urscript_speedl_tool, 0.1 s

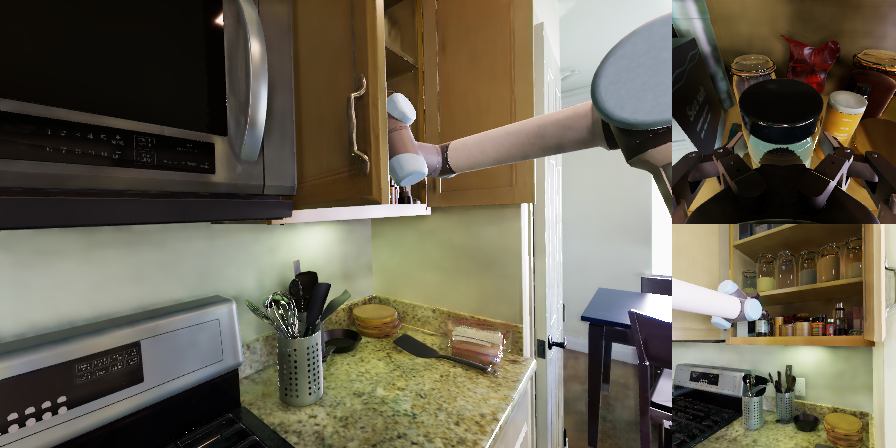R -36 -105 846, -65 41 63, 70 0 72, 85. Camera 493, 0 4 100, 100 4 0

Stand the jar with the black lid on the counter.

speedl(in_tool([-0.003, 0.003, 0.001, 0.00, 0.00, 0.00]), a=5)
rq_move(0)
